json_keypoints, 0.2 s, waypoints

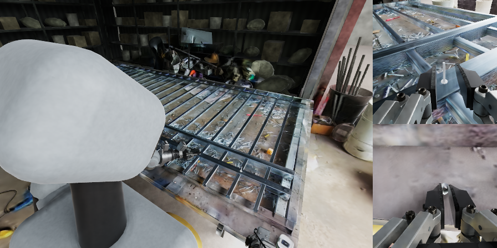R 428 -243 12, 77 7 -63, 9 -100 -1, 11. L 648 186 107, 84 -49 -24, -51 -86 1, 22. Camera -50 -197 807, 70 47 -54, 56 -83 0
{"right": {"points": [335.5, -251.7, 88.0, 426.7, -227.7, 12.3, 429.5, -258.5, 12.1]}, "left": {"points": [547.6, 245.2, 136.4, 637.3, 168.2, 107.4, 658.5, 204.3, 107.1]}}

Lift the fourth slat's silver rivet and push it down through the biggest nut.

{"right": {"points": [335.5, -251.7, 88.1, 427.1, -231.5, 12.2, 429.1, -254.8, 12.1]}, "left": {"points": [552.6, 243.5, 134.7, 643.2, 167.7, 105.6, 663.1, 202.0, 105.4]}}
